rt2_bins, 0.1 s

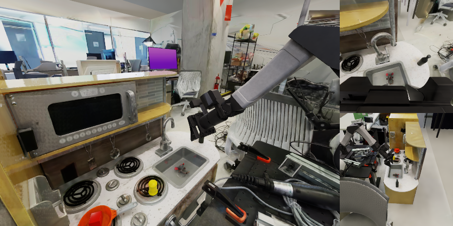R 538 -75 142, 71 -17 -68, -23 -97 0, 58. Camera 228 402 481, 67 -64 -36, -69 -73 2

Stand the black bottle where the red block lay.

0 130 119 127 128 128 125 57
